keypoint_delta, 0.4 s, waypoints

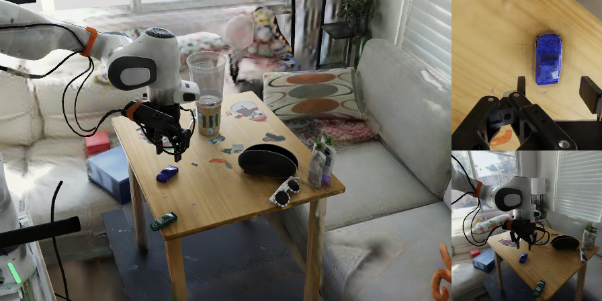R -155 807 1190, 0 100 0, -82 0 57, 60. Camera 875, 0 56 83, 100 0 0

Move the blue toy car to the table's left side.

R492555494495501504502500497
